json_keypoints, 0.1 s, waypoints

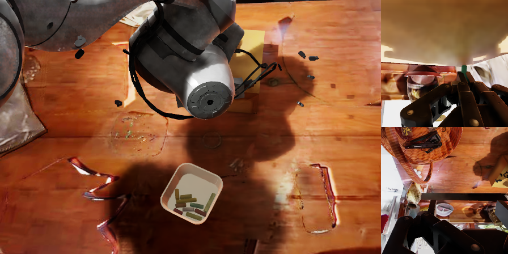R 349 -331 418, 50 2 -87, -2 100 1, 89. L 668 71 106, 86 14 -49, -16 99 0, 7. Camera 7 -8 857, 48 9 -87, 4 -100 -8
{"right": {"points": [289.3, -333.0, 522.3, 349.8, -385.6, 417.8, 348.1, -276.8, 418.7]}, "left": {"points": [564.8, 54.1, 165.2, 666.0, 84.0, 106.5, 670.2, 57.5, 106.4]}}

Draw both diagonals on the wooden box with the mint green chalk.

{"left": {"points": [555.1, 42.2, 150.7, 656.3, 68.2, 90.8, 659.4, 48.4, 90.8]}}
